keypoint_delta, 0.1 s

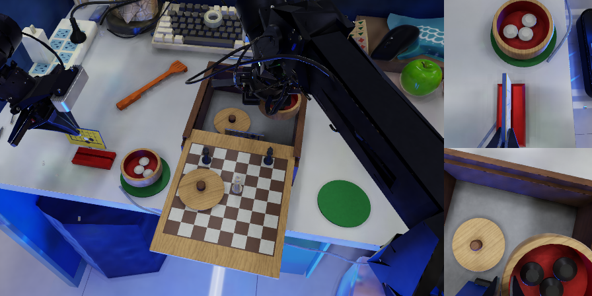R 67 471 442, -4 88 48, 100 3 2, 7. L -258 513 403, 56 82 -10, -19 0 -98, 3. Camera 605, 0 82 58, 100 0 0

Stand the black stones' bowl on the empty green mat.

R500486498506495508492495508 L500500500501500504499500495
